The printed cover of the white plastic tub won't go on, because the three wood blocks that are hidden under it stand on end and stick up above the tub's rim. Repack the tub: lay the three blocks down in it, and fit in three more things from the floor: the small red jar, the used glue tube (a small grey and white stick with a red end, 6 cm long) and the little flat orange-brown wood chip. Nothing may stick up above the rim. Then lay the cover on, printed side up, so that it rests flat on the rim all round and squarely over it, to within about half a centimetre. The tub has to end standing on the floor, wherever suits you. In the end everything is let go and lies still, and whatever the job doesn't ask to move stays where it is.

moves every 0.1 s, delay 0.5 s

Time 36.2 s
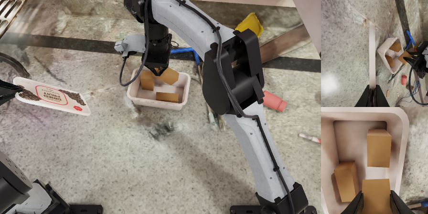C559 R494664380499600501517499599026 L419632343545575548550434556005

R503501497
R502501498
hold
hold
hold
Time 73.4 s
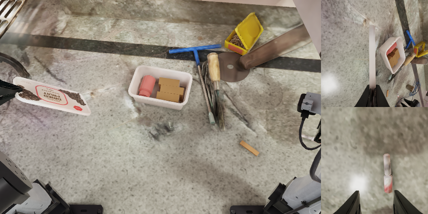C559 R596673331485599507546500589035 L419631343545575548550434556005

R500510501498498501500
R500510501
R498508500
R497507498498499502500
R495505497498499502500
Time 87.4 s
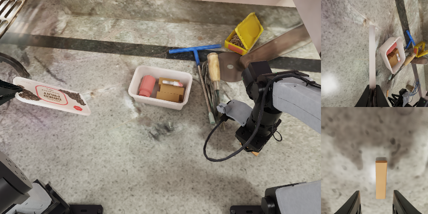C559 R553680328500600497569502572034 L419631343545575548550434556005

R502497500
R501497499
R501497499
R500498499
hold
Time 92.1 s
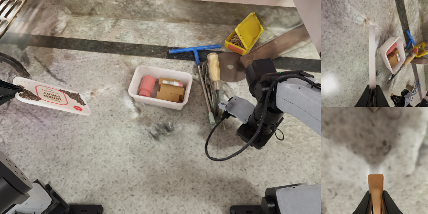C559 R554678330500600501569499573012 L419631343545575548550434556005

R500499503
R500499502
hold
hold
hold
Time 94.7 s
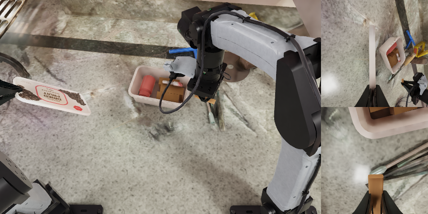C559 R523664355502600497544502590012 L419631343545575548550434556005

R465505520500489501490
R472506513500491500490
R480520506499493500490
R485531503498495499490
R488530503499496500490
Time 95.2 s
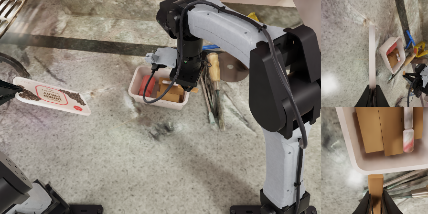C559 R513663364501600498537501593012 L419631343545575548550434556005

R490530502499497500490
R493526499
R495523498
R496522497
R496518497
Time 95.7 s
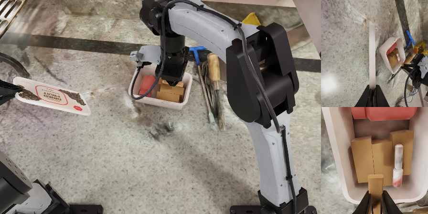C559 R504667370501600499529500596012 L419631343545575548550434556005

R496515497
R496513496
R497512495
R497512494498499499514
R498512494498499499513
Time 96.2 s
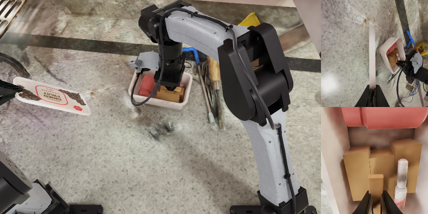C559 R503673371500600500528500596012 L419631343545575548550434556005

R498512494498499499511
R498510495
R498494497 L507499514507500497496
R499478499 L513497527514500494496
R499475499 L513497527514499494496
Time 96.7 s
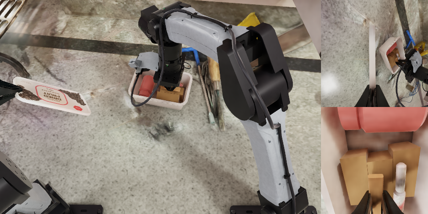C559 R502674371500600501527499596023 L419631343545575548550434556005

R504469500 L522498528515503492496
R511468498 L528499528515505491496
R514468497 L530501525514507491496
R522464497 L532502526514508490496
R531459498503500502500 L532502527516509490496
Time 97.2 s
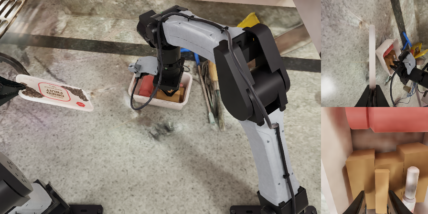C559 R502675370501600499526501596023 L421632346547571552547430553005

R528461499504500503500 L526500522513507492496
R532463495503500502483 L526499522514508492496
R534467493502499501483 L527497524515509491496
R527474492501499501492 L533500523515511489496
R519477495 L535501522514512488496
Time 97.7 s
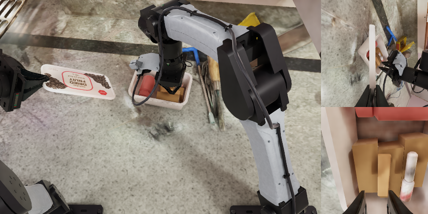C559 R505671369503600496526503597023 L432636354559559555542419541005

R508481496 L533500522514512488496
R504484496 L532498521514513489496
R504484496 L531498520515513490496
R504484496 L530499519515514490496
R503486496 L530503519515515491496
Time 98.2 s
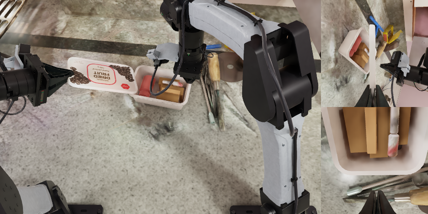C559 R517663369502600497527502596004 L446640361572544553536410526005

R501490497 L529506520516515492496
R500496498 L529512520516515493496
L529516519516515494496
R500502500 L526519518513512496496
R499502500 L522517516511509497496
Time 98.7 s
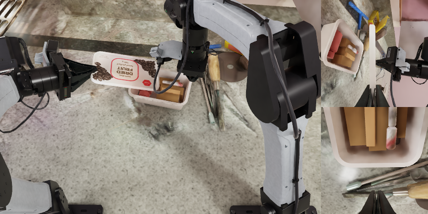C559 R517660369501600498526501597004 L457644366584531545527405514005

R499502500 L516510513510506498496
R499502500 L513506513510504498496
R500502501 L511505512509503499496
R499502501 L510505512508502499496
R499502500 L509504510506502499496
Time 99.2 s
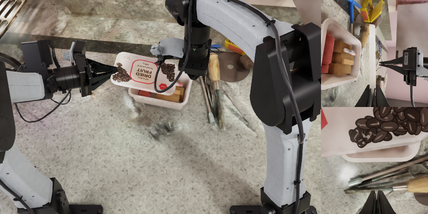C559 R518658368501600499526500597004 L468654373592521533521402503005

R499502501 L507502510506501500496
R500502501 L506501508505501500496
R500502501 L505502507505501500496
R500502501 L505505506503501500496
R499502501 L505507505
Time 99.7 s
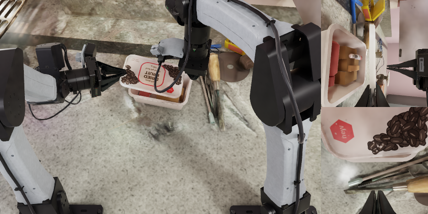C559 R518658368501600499526500597004 L472660376594518530519402500005

R500502501 L505504505
L504501505504501501496
L503499505504501501496
L503499505504500501496
L503499504504500501496
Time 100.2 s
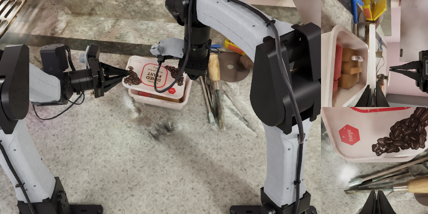C559 R517658368500600499526501597004 L474663377594518529519402500005

L503500503504500501496
L502500503504500501496
L500500503503500500496
L500500503
L500500502
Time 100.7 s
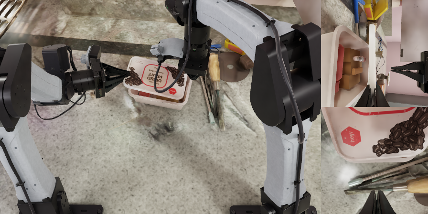C559 R517658368500600499526500597004 L474663377594518528518402500005

L500499502
hold
hold
hold
hold
